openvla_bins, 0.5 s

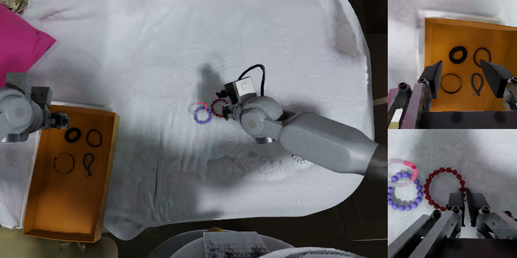R 107 -70 1148, -16 -14 98, 94 -32 11, 9. L -362 -15 999, 0 5 100, 100 0 0, 55. Camera 1099, 0 -31 -95

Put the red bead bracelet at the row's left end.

125 123 109 128 129 128 0 128 128 128 128 128 128 145
